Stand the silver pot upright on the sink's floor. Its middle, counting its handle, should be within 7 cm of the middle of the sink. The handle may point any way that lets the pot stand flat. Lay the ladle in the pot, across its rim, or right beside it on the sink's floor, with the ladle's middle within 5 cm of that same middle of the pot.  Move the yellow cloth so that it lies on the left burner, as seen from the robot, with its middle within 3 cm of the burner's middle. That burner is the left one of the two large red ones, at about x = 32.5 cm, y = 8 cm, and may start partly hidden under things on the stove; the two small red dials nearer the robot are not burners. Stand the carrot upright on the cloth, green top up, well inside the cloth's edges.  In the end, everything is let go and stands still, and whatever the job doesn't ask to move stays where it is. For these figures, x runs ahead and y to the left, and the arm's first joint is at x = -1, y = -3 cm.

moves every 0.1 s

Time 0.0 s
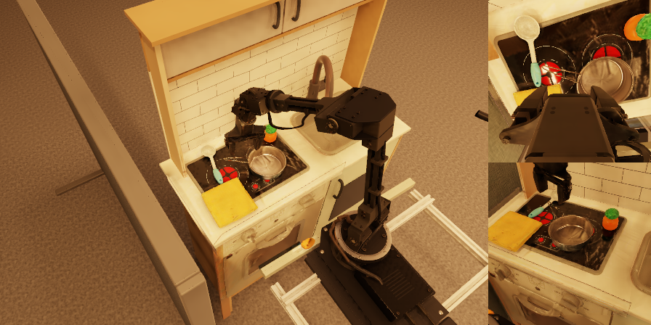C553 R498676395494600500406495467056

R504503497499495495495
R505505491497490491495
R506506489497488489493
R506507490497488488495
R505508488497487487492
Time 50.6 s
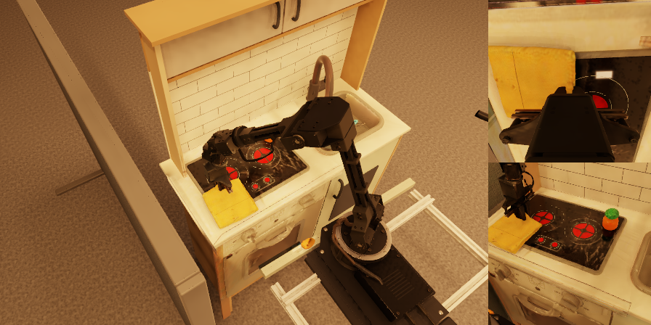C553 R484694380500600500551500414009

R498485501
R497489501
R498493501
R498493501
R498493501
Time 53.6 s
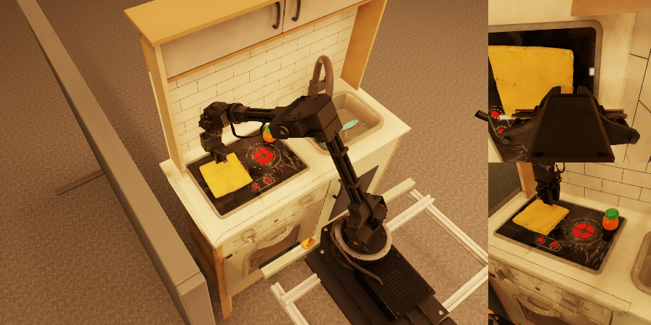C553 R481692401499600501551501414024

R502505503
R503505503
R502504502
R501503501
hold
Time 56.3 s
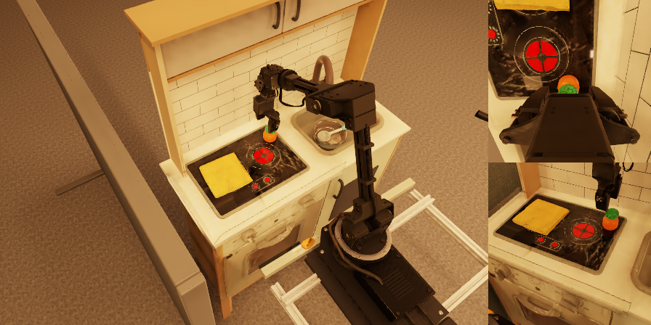C553 R513682422500600500552500414052

R507498503
R504498502
R501498500
R500498499
R500498499
R500498499
R500497499
R500498499
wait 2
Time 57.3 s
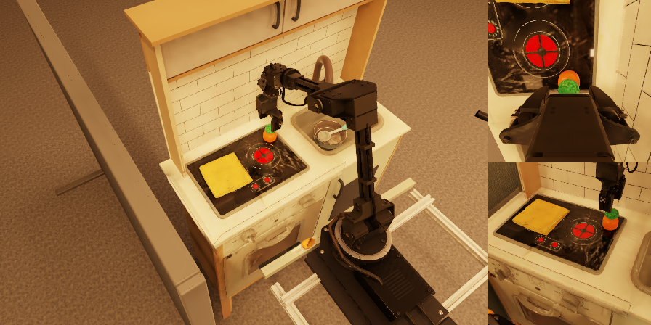C553 R514682423500600500551500414052

hold
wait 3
R501512500
R504525500
R504531500
R504533499
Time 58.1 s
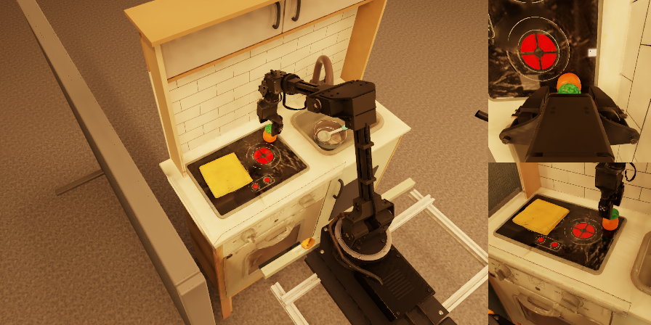C553 R515688422499600502552502415052

R504528499
R502519499
R502511500500501500460
R502507500500501500460
R501506500499500500462
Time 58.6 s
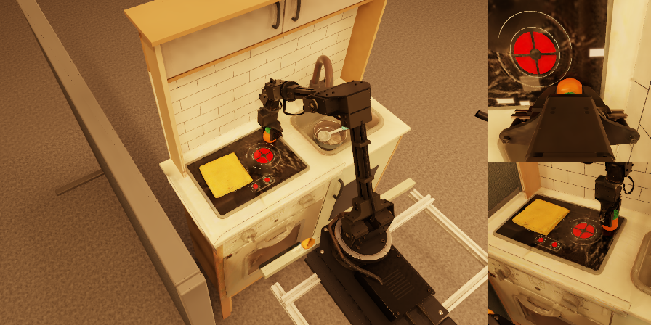C553 R516693422499600502552502415033

R501505500499500500468
R501505500499501500469
R501505500499501500469
R501493500
R501481500
R500475501
R500472501
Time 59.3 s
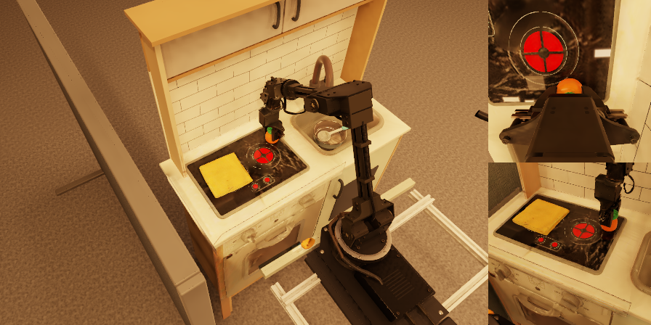C553 R517690421501600498552498415032

R498477503
R498486503
R499493501
R499493501
R499493501
R499493501
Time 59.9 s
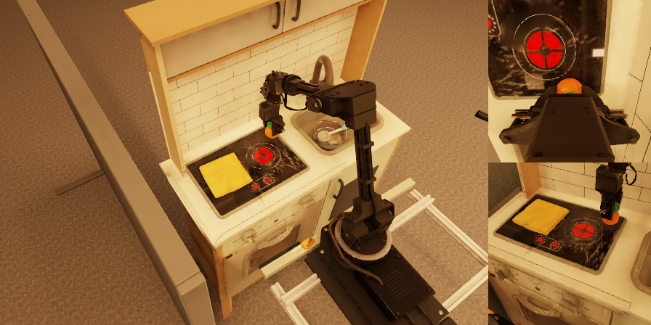C553 R516687421501600499552499415032

R499494502
R499497501
hold
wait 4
R489500489
R480501478
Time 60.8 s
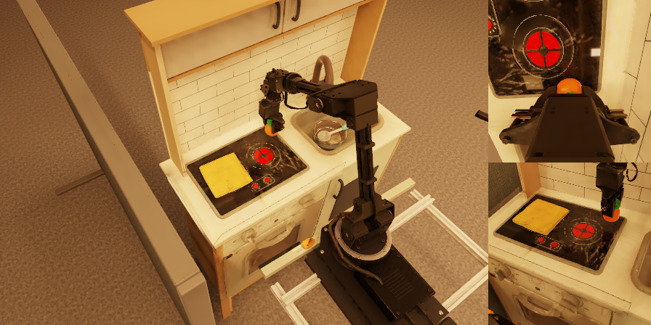C553 R516685421500600500550500414032

R473500474
R470502470
R469502470
R478501479
R479501480
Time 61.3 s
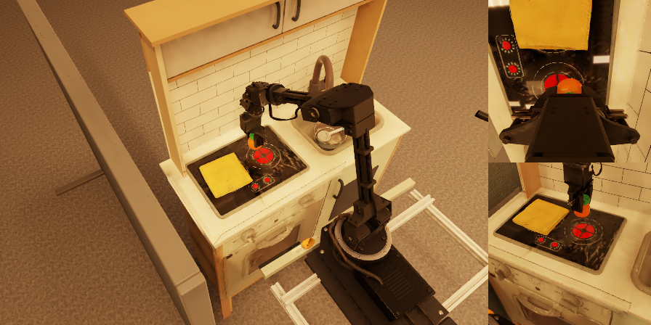C553 R504685409501600499551499414032

R476502476
R473502472
R479502479
R480503479
R480505477
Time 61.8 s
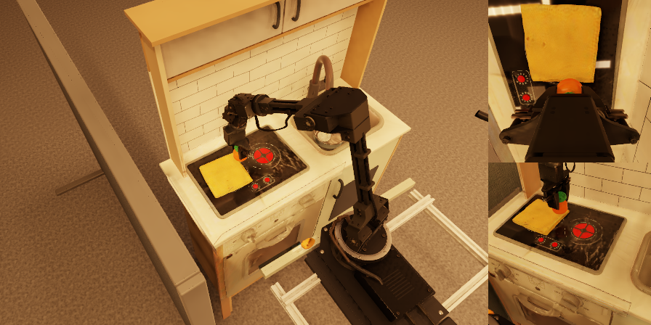C553 R494685399501600500550499414032

R480505477
R483505480
R487505485
R493509491
R496513494
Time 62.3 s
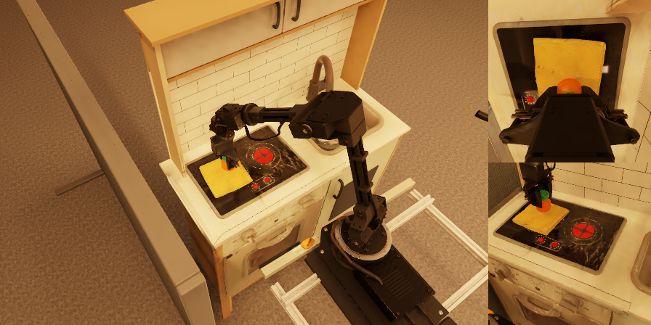C553 R488685392499600501552502414032

R498513495
R498514496
R499515496
R499514496
R499514496
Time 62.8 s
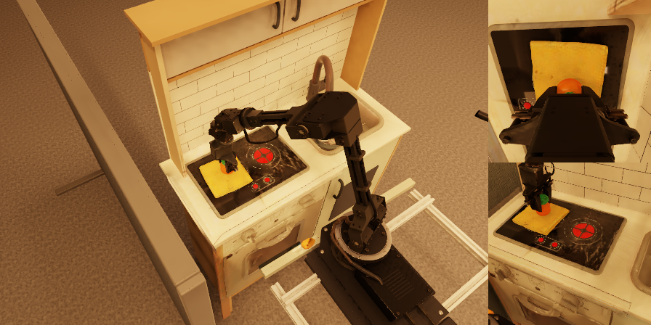C553 R487688392499600502552502414032

R500512496
R500509496
R500507497
R500507497
R500507497
R500506497
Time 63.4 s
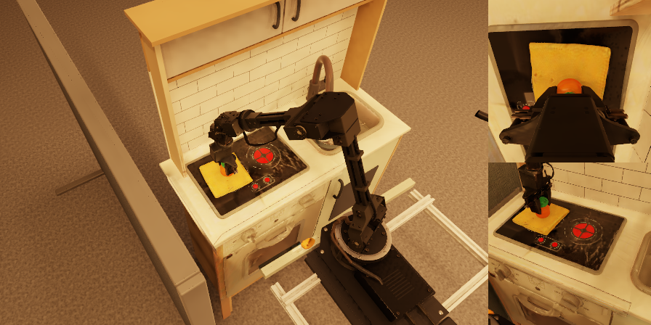C553 R487690391499600502552502414032

R500505498
R500503499
R500502499
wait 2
R501501500500500499525
R501501500500500499525
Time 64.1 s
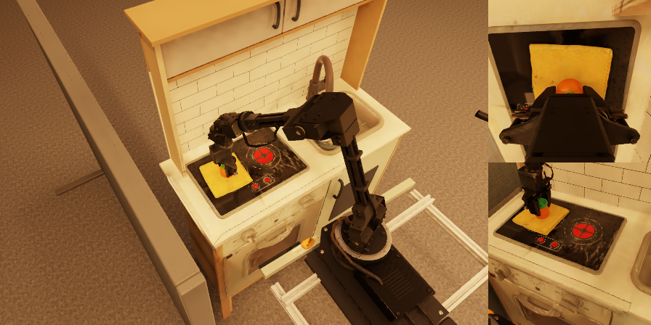C553 R487691391500600501551501414044

R500501499500500500520
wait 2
R500498501
hold
R499485501
R499470501
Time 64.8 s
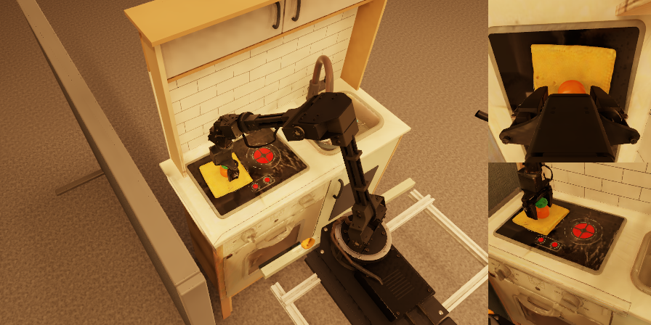C553 R487692391500600501551501414055

R511459495
R521452491
R519465493
R513483497
R510492497
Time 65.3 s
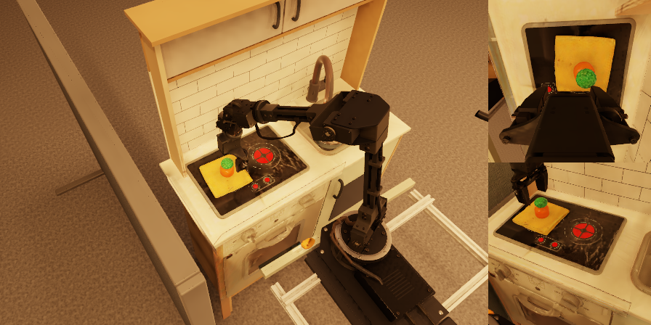C553 R492677387499600502551502414055

R509494497
R509493497
R509493498
R509493498
R507495498
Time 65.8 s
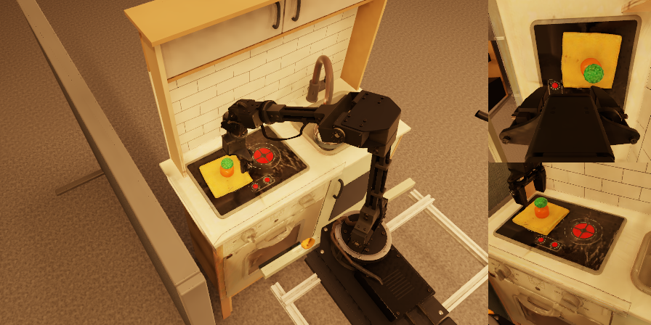C553 R495675385499600501551502414055

R504496500
R503498500
R503497501
R503497501
R504498501
R502498501
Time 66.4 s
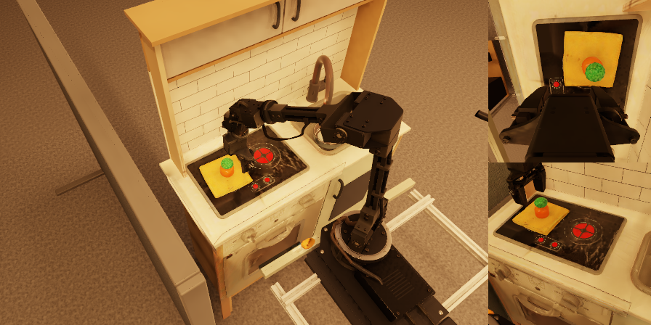C553 R496674384499600501551502414055

R501499501
R501499501
hold
hold
hold
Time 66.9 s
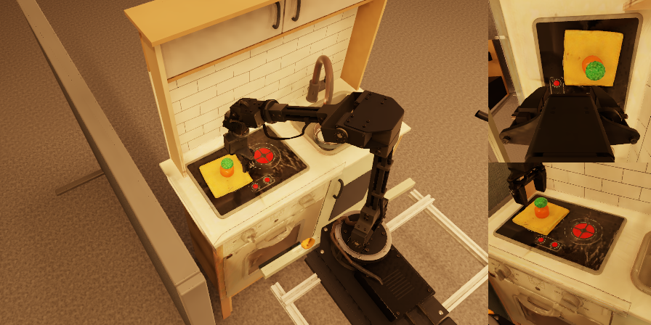C553 R496674385499600501551501414055

hold
hold
hold
hold
hold
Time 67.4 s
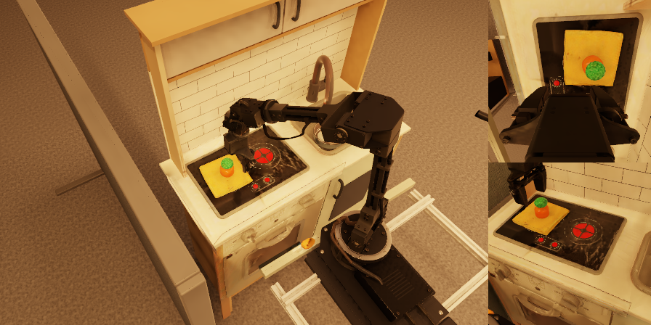C553 R496674385499600501551501414055

hold
hold
hold
hold
hold
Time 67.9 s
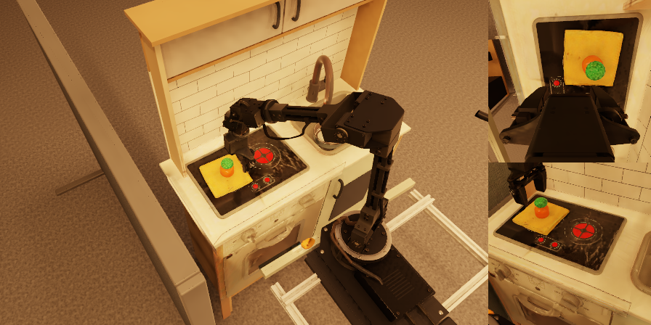C553 R496674385499600501551501414055

done
